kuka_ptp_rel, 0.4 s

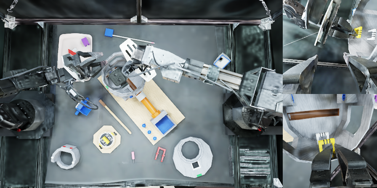R joints -20 23 -15 -5 66 -58, 198 21 153, 17 22 -96, 75 61 27, 2. L joints 42 -8 64 29 -64 66, 189 126 226, 28 -96 5, -14 -10 -99, 53. Camera 7 6 846, 10 -2 -99, 0 -100 2

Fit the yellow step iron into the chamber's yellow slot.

R: PTP_REL {A1 -0.48, A2 1.04, A3 -1.74, A4 1.21, A5 1.72, A6 -0.61}
R: GRIP(0.0)
L: GRIP(52.8)
